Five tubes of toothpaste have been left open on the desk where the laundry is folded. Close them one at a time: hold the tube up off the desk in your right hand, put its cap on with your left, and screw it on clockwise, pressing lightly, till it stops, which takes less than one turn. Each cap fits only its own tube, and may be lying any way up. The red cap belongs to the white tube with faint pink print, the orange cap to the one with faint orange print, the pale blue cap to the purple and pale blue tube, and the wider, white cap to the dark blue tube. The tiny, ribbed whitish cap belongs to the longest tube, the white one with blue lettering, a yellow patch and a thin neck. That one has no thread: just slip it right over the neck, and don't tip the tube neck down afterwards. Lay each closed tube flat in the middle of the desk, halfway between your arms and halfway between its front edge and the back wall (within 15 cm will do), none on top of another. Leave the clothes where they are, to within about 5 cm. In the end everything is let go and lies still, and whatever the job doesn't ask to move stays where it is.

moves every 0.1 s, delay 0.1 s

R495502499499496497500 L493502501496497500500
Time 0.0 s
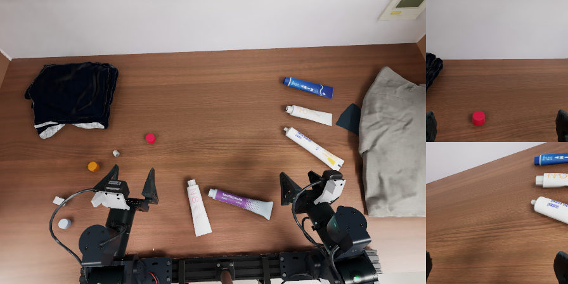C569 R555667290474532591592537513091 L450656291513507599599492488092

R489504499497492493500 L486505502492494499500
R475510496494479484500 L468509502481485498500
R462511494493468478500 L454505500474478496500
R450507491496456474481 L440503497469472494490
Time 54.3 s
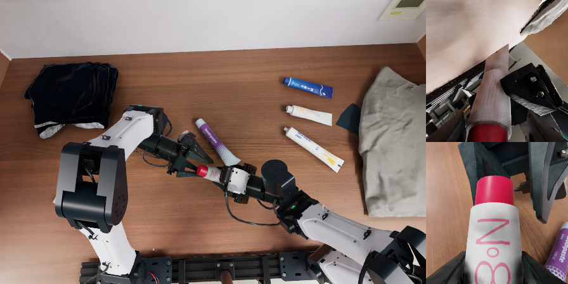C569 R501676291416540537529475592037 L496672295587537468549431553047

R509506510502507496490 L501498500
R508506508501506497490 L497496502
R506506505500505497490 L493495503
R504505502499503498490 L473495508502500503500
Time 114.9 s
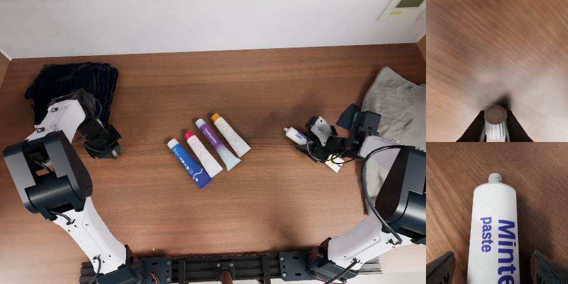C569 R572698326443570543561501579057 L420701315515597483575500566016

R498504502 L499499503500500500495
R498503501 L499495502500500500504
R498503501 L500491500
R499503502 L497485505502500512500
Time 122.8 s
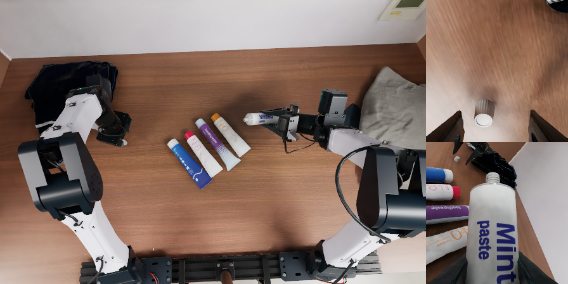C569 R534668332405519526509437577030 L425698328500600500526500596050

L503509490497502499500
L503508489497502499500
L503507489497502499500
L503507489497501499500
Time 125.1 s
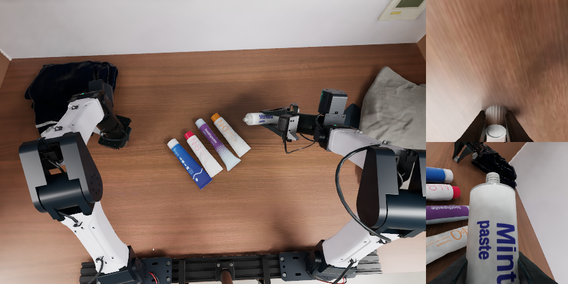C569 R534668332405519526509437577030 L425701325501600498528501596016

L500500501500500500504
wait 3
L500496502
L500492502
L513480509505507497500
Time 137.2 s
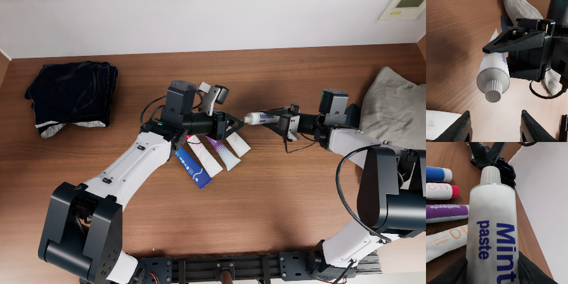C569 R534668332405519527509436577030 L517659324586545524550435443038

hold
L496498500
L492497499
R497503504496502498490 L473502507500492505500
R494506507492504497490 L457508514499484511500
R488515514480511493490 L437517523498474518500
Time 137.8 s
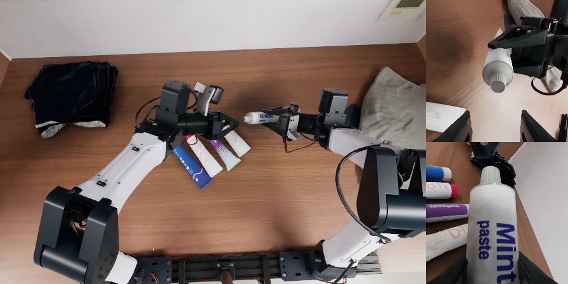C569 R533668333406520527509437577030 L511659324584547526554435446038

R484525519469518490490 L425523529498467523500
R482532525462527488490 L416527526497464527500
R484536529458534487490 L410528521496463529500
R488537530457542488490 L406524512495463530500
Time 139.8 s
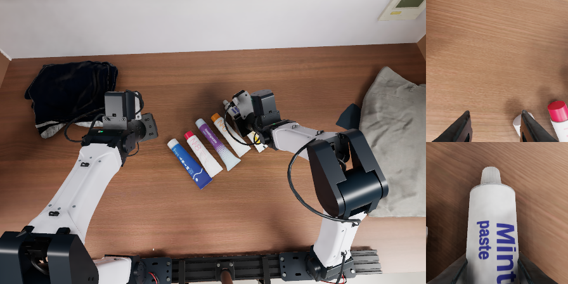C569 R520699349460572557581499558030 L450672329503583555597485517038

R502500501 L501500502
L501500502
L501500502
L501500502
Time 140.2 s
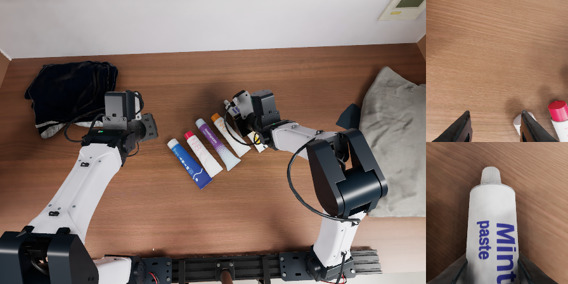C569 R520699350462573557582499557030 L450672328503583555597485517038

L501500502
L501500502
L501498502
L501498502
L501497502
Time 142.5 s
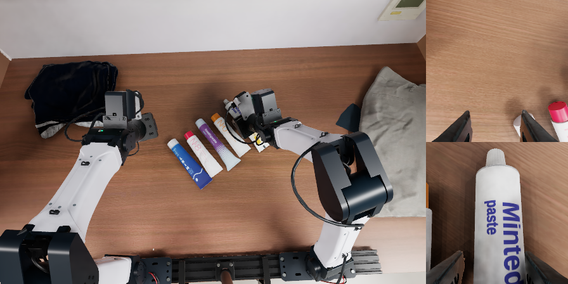C569 R522692346464577552582500557044 L450672329503583555597485517038

R566439504505516497500
R577458500503519495500
R582475491499521493500
R583485482497521493500
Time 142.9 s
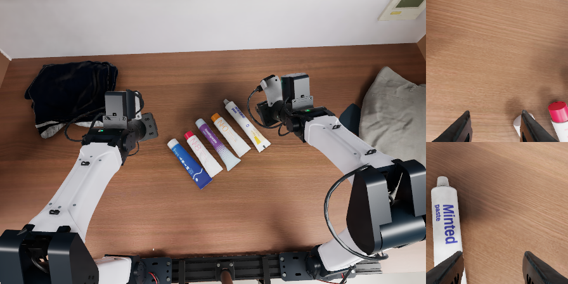C569 R542677347475576559591497542044 L450672329503583555597485517038

R582490473496522492500
R581492467495522492500
R569493466495519493500
R558494468496517494500
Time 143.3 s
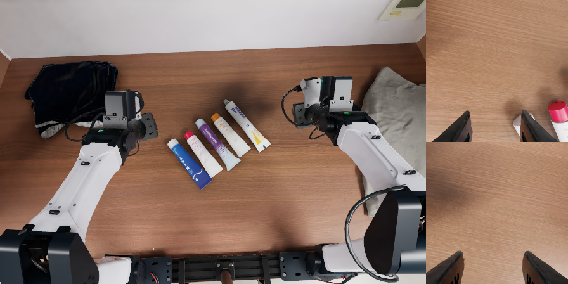C569 R572673339498581559598492515044 L450672329503583555597485517038

R537497475497511496500
R522500480497507497500
R510501486498503498500
R505502489
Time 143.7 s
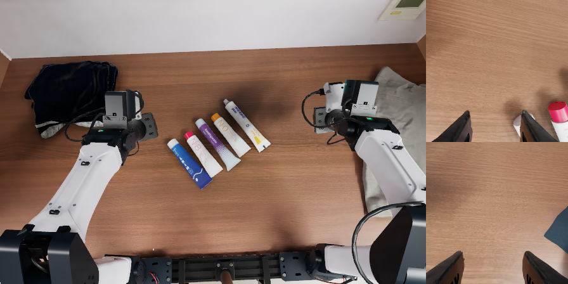C569 R581671335505582557599489506044 L450672329503583555597485517038

R503502490
R503501490
R503501490
R503501491
R502501493
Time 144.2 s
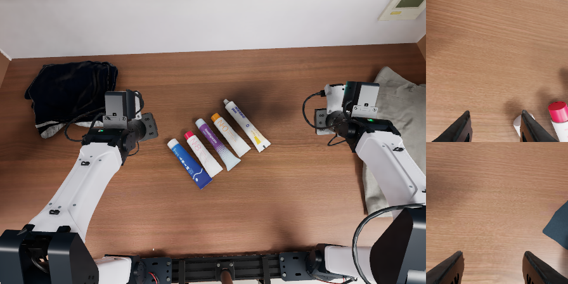C569 R582672333506582557599489505044 L450672329503583555597485517038

R501501496
R501501497
hold
hold
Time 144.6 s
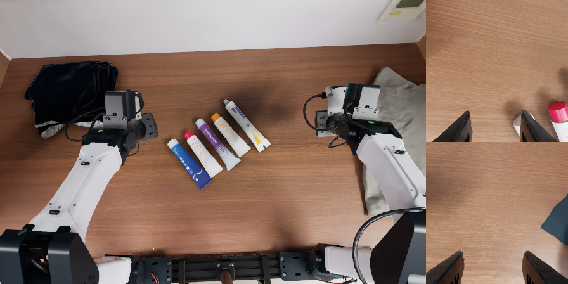C569 R582672332507583556599488505044 L450672329503583555597485517038

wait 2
L507506498495497497500
L515512496490494494500
L533527487477484490505
L551541476464476487505
L554542470461469491508
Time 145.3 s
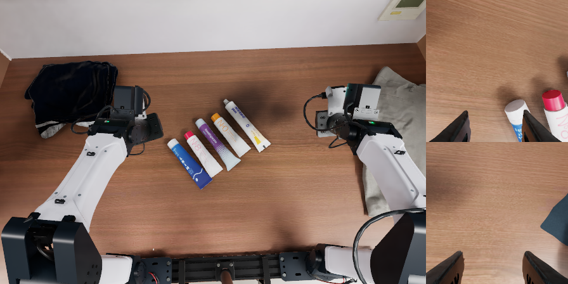C569 R582672332507583556599488505044 L456676325504592538595484527041

L549536469464464497506
L533523478477469500500
L520514488487476502500
L508508494494485501500
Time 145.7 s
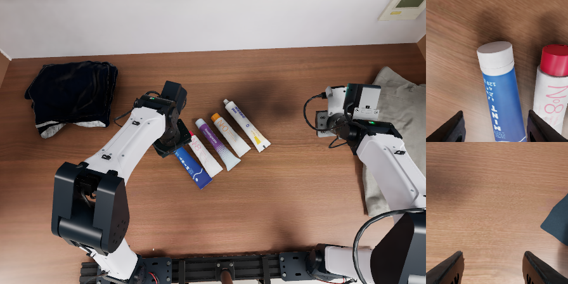C569 R582672332507583556599488505044 L471686315501600502582499557048

L504506496496491501500
L503507496497495501500
L503507496497497500500
L502508496497499500500
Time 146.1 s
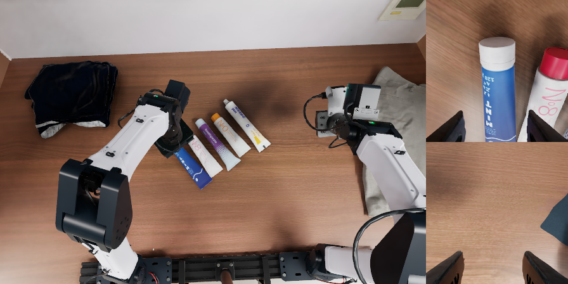C569 R582672332507583556599488505044 L472686315500600501578499562048

L502508496
L502507496
L502504497
L501502498
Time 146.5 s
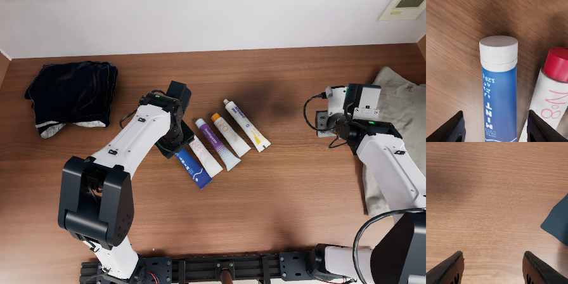C569 R582672332507583556599488505044 L472687315500600499578501563048

L500501498
L499501498
L499501499
L499501498
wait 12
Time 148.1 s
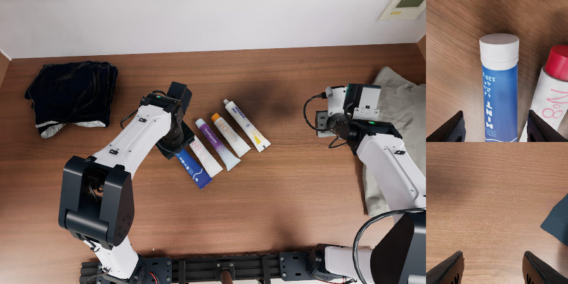C569 R582672332507583556599488505044 L472688314500600499578501563048

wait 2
L501506500
L503511500500499500500
L503522499
L504531501
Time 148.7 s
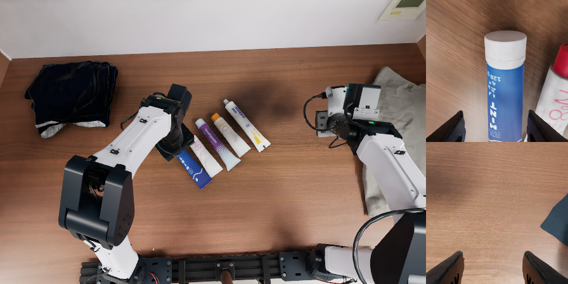C569 R582672332507583556599488505044 L472690313500600498578501563048

L503531499
L503525498
L504514500
L503509500
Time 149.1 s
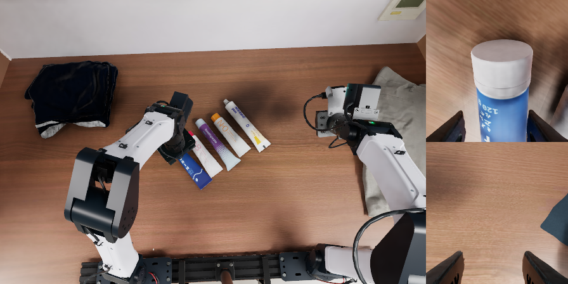C569 R582672332507583556599488505044 L472698313500600497577502563048

L503506501
L503505501
L503504502
L503504502
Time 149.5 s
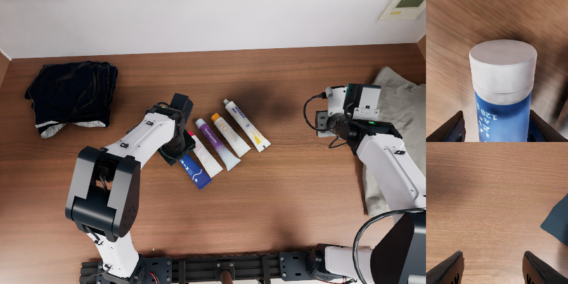C569 R582672332507583556599488505044 L472699313500600497577502563048

L503503502
L503503502
L503502502
L502501502
hold
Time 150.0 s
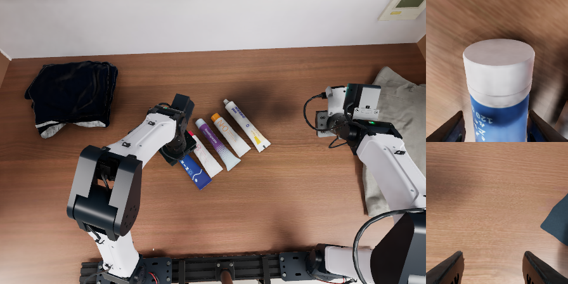C569 R582672332507583556599488505044 L473700313500600497577502563048

hold
hold
L500499501501500500478
L500499501501500500478
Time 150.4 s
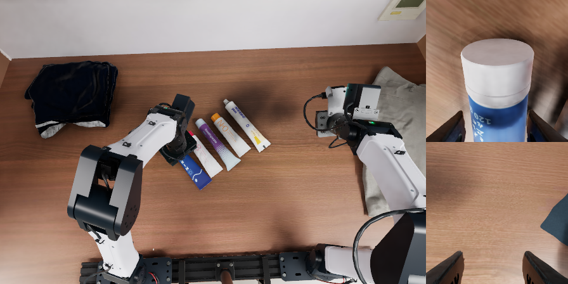C569 R582672332507583556599488505044 L473700313500600497577502564043

L500499500500500501490
L500499500500500501491
L500499500500500500491
L499499500500500500491
L499499500500501500490
L499499500500503500490
L498499500500505500490
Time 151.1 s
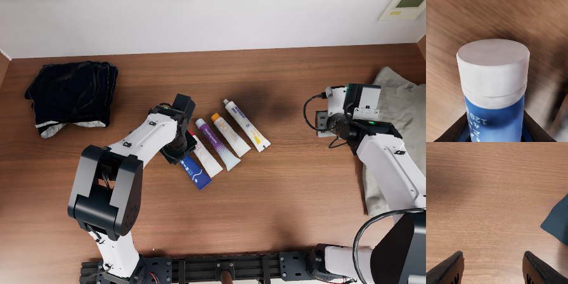C569 R582672332507583556599488505044 L473700313500600498577501564036

L498498499500507500490
L498498500500506500490
L498499500500504500490
L498498500
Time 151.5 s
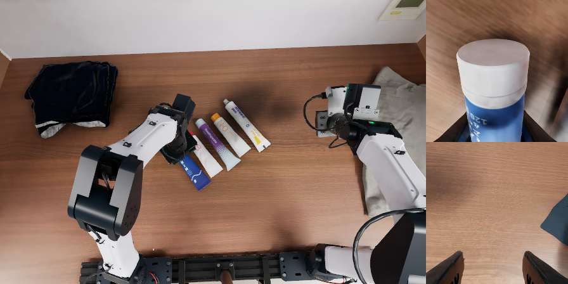C569 R582672332507583556599488505044 L473700313500600498579501561036

L498498499
L498499499
L499499500
L499499500
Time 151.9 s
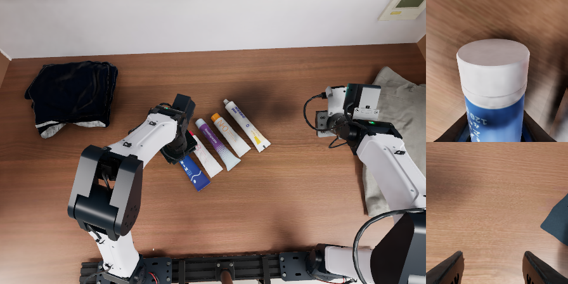C569 R582672332507583556599488505044 L473700313500600498580501559036

L498499500
hold
hold
L500499500501500500514
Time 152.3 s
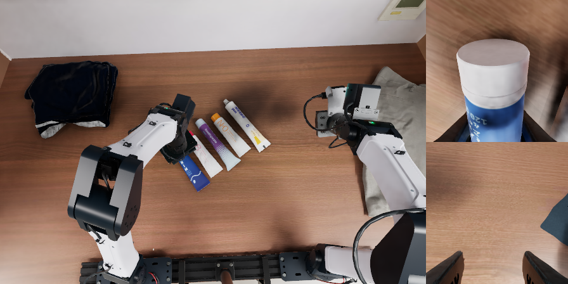C569 R582672332507583556599488505044 L473700313500600498581501559036

L500499500501500500512
L500499499500500500508
L500498500
L500498501
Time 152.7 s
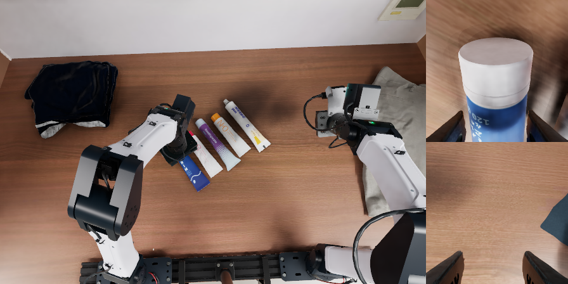C569 R582672332507583556599488505044 L473700313500600497581502559048

L500498501
L500498501
L500498500
L500494501
L500490501
L497472507503498500500
L494455514506496499500
L481441531515491496500
L467435545523486495500
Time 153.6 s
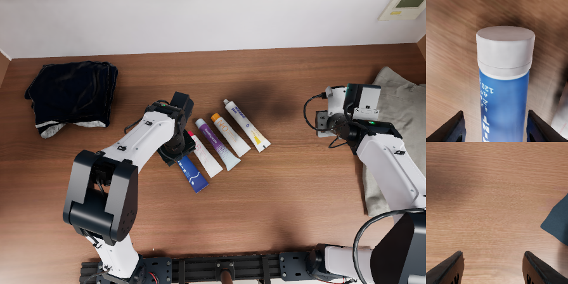C569 R582672332507583556599488505044 L471693312500600497580502560048

L454436544524483496500
L450438539523483497500
L458459531520486498500
L466477526518489499500
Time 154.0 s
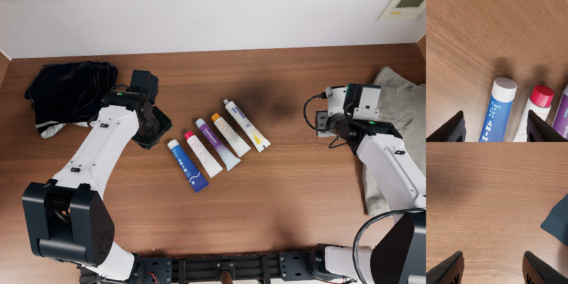C569 R582672332507583556599488505044 L457674323503598520568483572048

L481495515510494499500
L491508502502497500500
L497509500
L499505502
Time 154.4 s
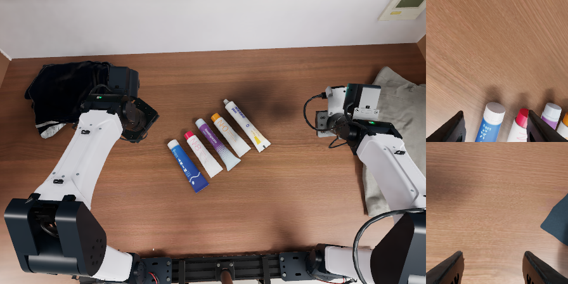C569 R582672332507583556599488505044 L450671328502595531563474574048

L499503502
L499503502
L499503502
L499502503
L499502502
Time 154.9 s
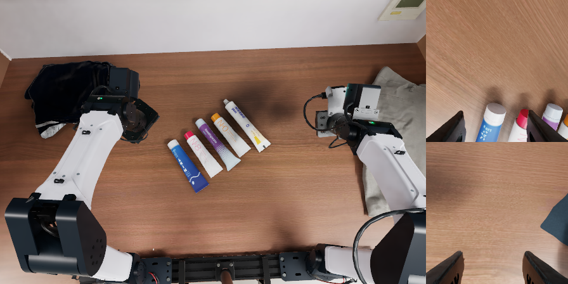C569 R582672332507583556599488505044 L450672328502595532563474574048

L499502501
L499502501
L499502500
L499502500
L499502500
L499502500
L500502500
L500502500
L500502500
L500502500
L500502500
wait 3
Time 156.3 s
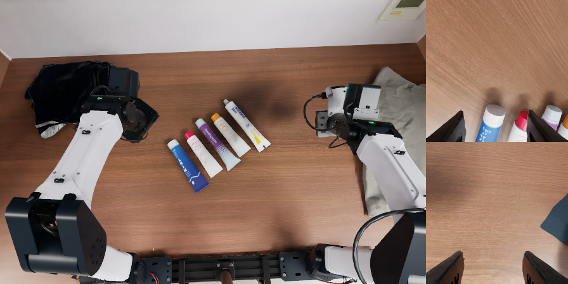C569 R582672332507583556599488505044 L450672328502595532562474574048

hold
hold
hold
hold
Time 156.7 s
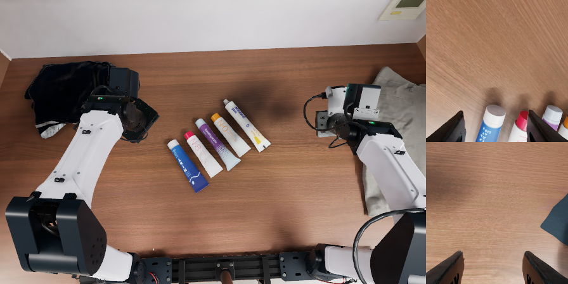C569 R582672332507583556599488505044 L450672328502595532562474574048

hold
hold
hold
hold
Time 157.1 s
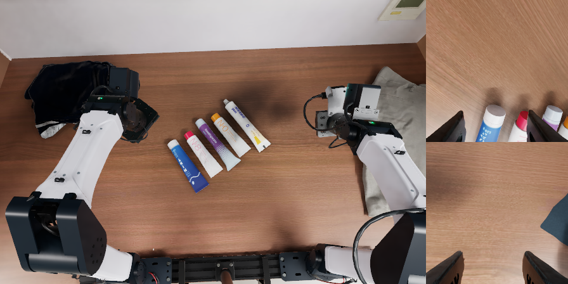C569 R582672332507583556599488505044 L450672328502595532562474574048

hold
hold
hold
hold
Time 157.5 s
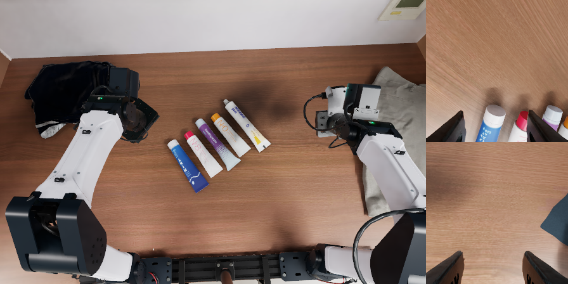C569 R582672332507583556599488505044 L450672328502595532562474574048

done
